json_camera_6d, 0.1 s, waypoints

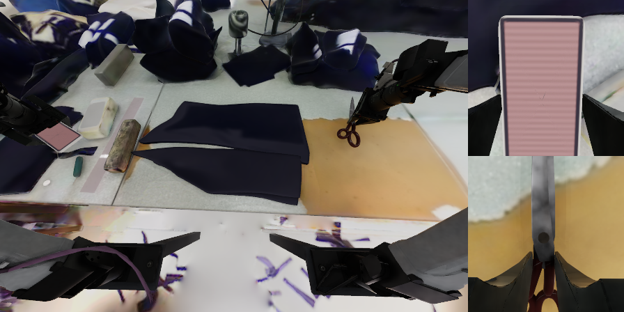R 468 -137 511, 21 1 98, 91 36 -20, 23. L -649 -83 473, -54 13 83, 46 -78 42, 84. Camera 451, -1 -44 -90
{"right": {"position": [0.468, -0.137, 0.511], "rotation": [0.356, -0.932, -0.070, 0.910, 0.363, -0.200], "gripper": 0.023}, "left": {"position": [-0.649, -0.083, 0.473], "rotation": [-0.698, -0.616, -0.365, 0.465, -0.777, 0.424], "gripper": 0.084}}

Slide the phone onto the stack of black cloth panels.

{"right": {"position": [0.416, -0.144, 0.472], "rotation": [0.200, -0.971, -0.128, 0.969, 0.215, -0.119], "gripper": 0.000}, "left": {"position": [-0.709, -0.086, 0.432], "rotation": [-0.538, -0.754, -0.376, 0.684, -0.652, 0.328], "gripper": 0.070}}
